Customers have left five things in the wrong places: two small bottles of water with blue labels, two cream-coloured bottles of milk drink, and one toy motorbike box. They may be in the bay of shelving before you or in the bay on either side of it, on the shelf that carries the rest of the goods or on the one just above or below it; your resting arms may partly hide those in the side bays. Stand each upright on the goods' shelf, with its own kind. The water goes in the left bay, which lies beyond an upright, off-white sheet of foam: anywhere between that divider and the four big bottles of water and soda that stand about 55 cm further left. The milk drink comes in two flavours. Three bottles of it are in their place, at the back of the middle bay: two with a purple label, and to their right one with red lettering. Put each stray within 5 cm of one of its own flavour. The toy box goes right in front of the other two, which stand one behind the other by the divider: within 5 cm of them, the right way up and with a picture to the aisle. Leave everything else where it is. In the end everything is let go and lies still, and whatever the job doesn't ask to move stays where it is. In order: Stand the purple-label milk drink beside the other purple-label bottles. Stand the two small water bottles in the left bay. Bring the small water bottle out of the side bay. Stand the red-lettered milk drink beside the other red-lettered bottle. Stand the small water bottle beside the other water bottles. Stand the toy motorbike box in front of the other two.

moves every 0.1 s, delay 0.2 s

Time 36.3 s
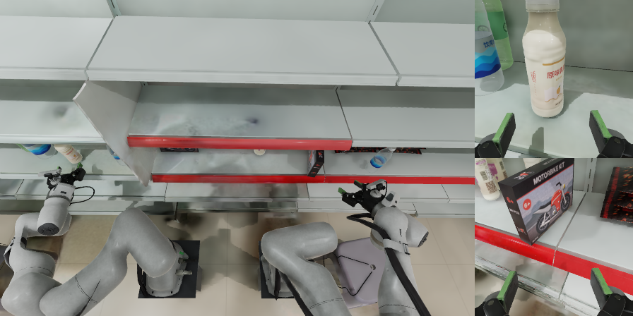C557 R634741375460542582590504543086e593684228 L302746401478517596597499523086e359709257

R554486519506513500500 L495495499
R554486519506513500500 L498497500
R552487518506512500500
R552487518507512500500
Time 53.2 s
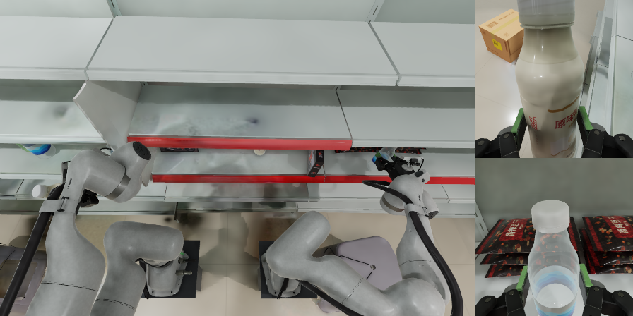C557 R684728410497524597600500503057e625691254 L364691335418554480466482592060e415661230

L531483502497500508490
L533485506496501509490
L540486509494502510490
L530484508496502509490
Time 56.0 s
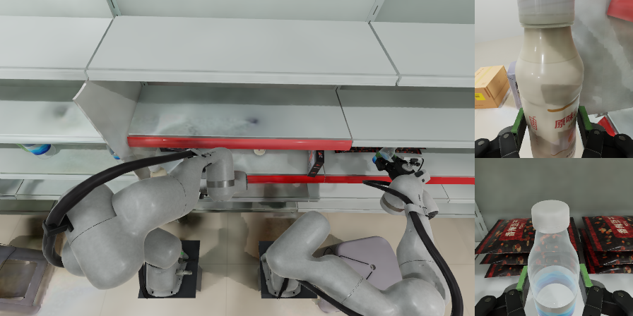C557 R684728410497524597600500503057e625691254 L429713359403522508511512599060e435621287

L537500527502510501490
L539501529502511501490
L544503531502513501490
L536498526502510501490
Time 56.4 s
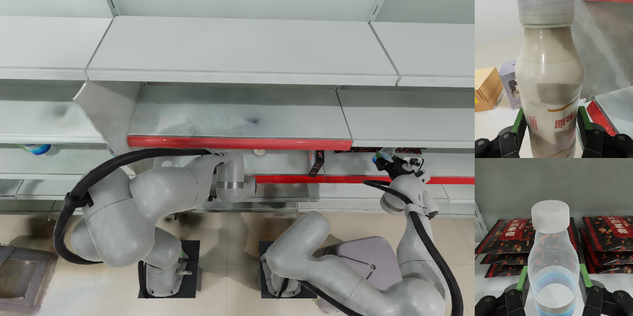C557 R684728410497524597600500503057e625691254 L439718363404523515519514597060e440620297

L538499527503510501490
L540500529503510500490
L545501531503512500490
L537497527503510500490
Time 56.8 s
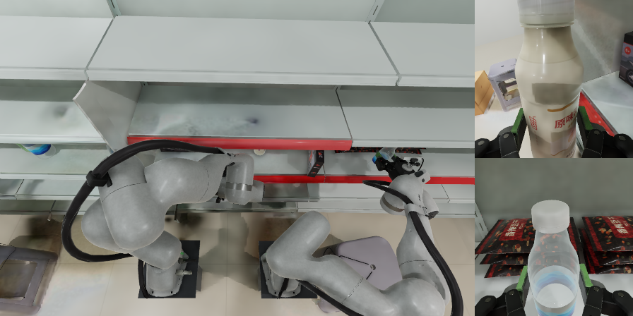C557 R684728410497524597600500503057e625691254 L448723367406523524528517595060e444621306

L539497528503510500490
L541497530504510500490
L547498533504511499490
L538494527505508500490
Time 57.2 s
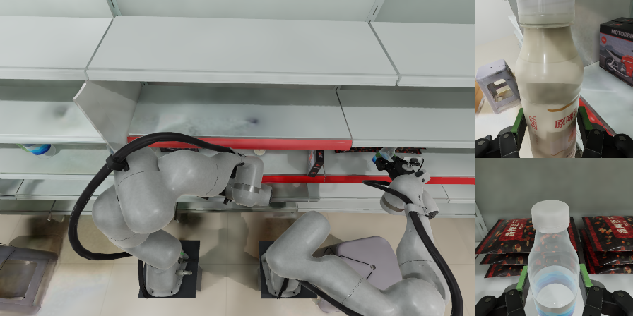C557 R684728410497524597600500503057e625691254 L458728371408524532536518591060e449623314

L539493528505508500490
L541492531506509500490
L546491535506510500490
L537487529506508501490
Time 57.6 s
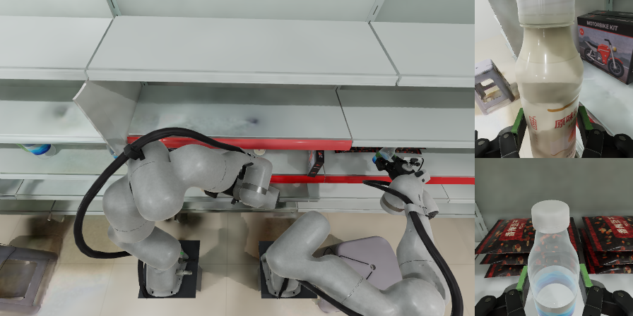C557 R684728410497524597600500503057e625691254 L468733376412527539544517588060e454626322

L538486530506508501490
L540484532507508501490
L545484536508509501490
L536482531508507501490
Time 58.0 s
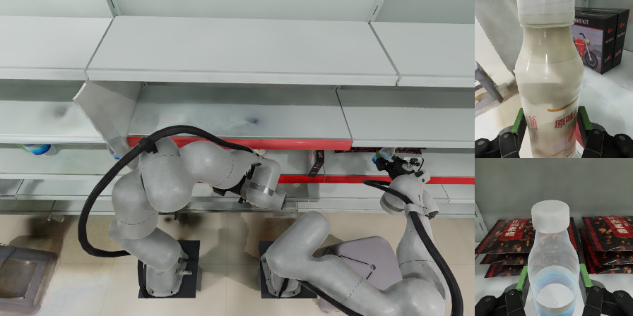C557 R684728410497524597600500503057e625691254 L478736381416528547552516584060e458630328

L537482532508507501490
L539481534508507501490
L544480538509509501490
L535479532508506502490
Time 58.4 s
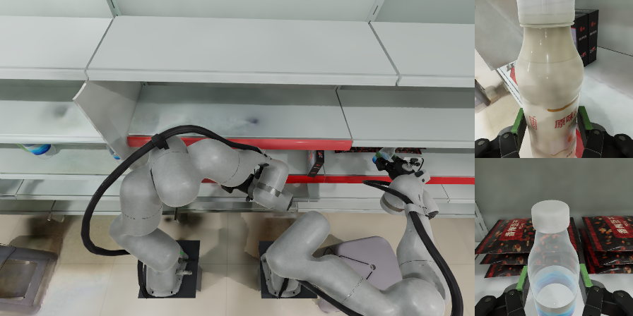C557 R684728410497524597600500503057e625691254 L489738386421528554559514580060e462634332

L537478532508507502490
L540477534508508502490e517511501
L545476537509510502490
L537475531508507502490
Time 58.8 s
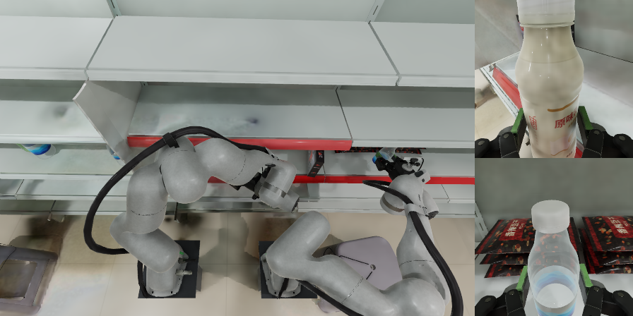C557 R684728410497524597600500503057e625691254 L500740393426527561565510575060e467638336

L539475531508508502490
L542474533508509502490
L547473536508511502490
L538474530507508502490
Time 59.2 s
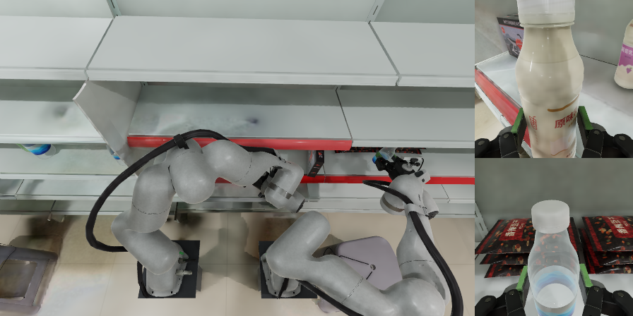C557 R684728410497524597600500503057e625691254 L509740397431525567571507570060e471642337

L540474530507509501490
L543474531508510501490
L550473533508512500490
L541474528507510500490
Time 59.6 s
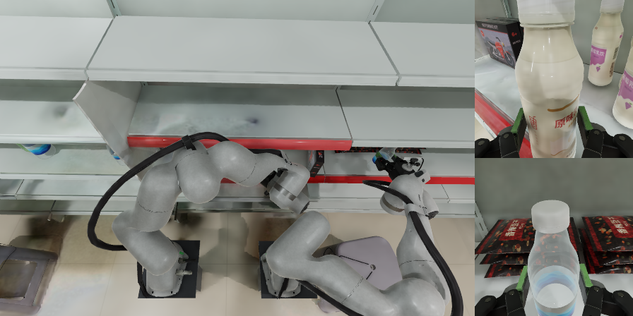C557 R684728410497524597600500503057e625691254 L519740402437523574577505564060e474645338

L543474528506511500490
L545474530507513500490
L551473533507515500490
L541473528506511500490
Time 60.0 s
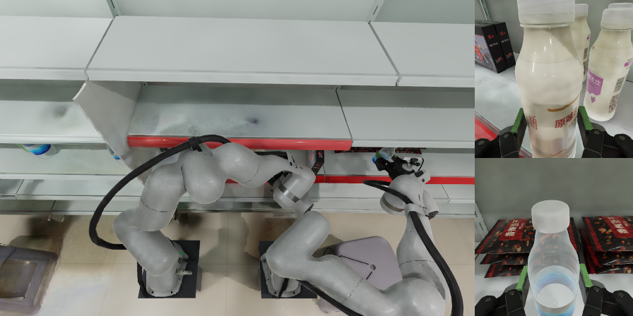C557 R684728410497524597600500503057e625691254 L530740406445521581583503555060e477648339

L542473529506512500490
L545472533506514500490
L548472536507515500490
L548472540506516500490e504501496
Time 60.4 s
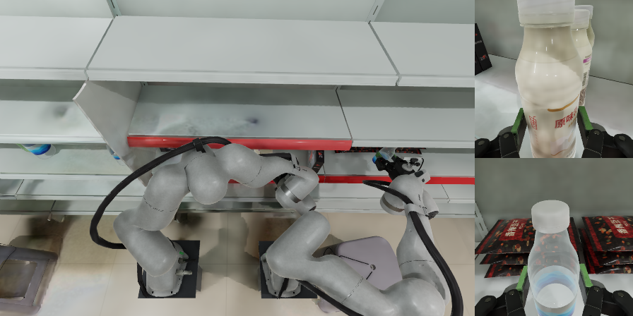C557 R684728410497524597600500503057e625691254 L541741411456521587589501545060e479651339

L547472543506516500490e503502498
L541471540506514501490
L540471541507515501490
L541472544507516501490
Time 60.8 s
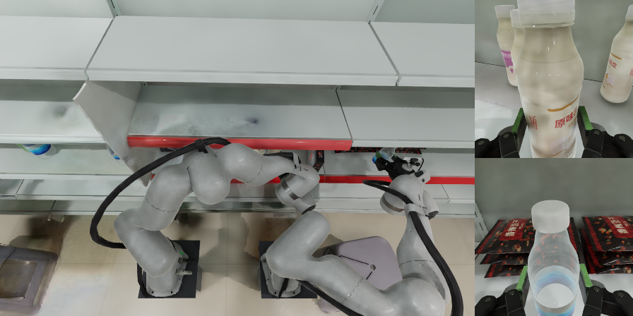C557 R684728410497524597600500503057e625691254 L552741418470521593595499531060e480652340

L533472536506513501490
L531472537506512501490
L531470539506513502490
L532470541506514502490
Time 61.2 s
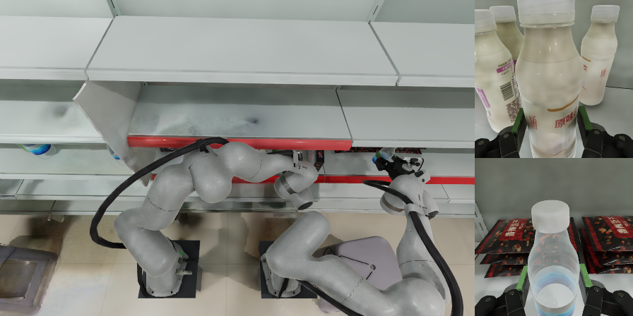C557 R684728410497524597600500503057e625691254 L562742427484520597599499517060e480655342

L530470541505514502490
L525477536505512502490
L520482531505509502490
L516481524506506502490
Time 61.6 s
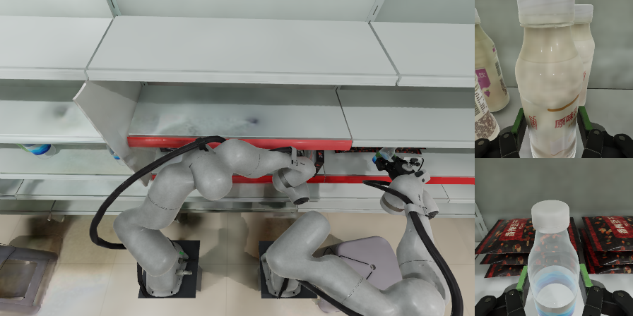C557 R684728410497524597600500503057e625691254 L568743433495519598600499506060e480656344

L514483519506504501490
L513482516506504501490
L511484514505503500490
L510487513505503500490
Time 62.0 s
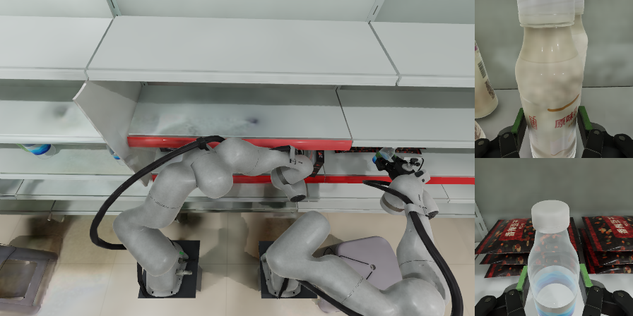C557 R684728410497524597600500503057e625691254 L570746437499519598600500501060e480658346

L509490512505502500490
L508493512505502500490
L508496511504501500490
L507498511504501500490
